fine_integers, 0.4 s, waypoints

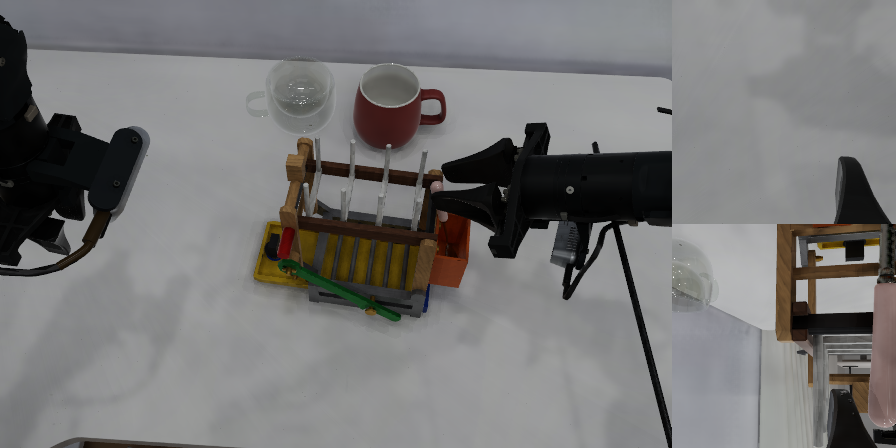R 375 -110 189, 30 83 -47, -94 33 -2, 30. L 310 254 188, 0 5 -100, -100 9 0, 29. Camera 8 -16 694, 54 3 -84, 5 -100 0
37547,-10967,18908,-12555,17428,7278,2950,30955,25431,18846,-20941,22911,586,2913

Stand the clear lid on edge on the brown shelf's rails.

36322,-14398,20496,-12777,17467,7115,2990,30954,25442,18838,-20923,22914,604,2986
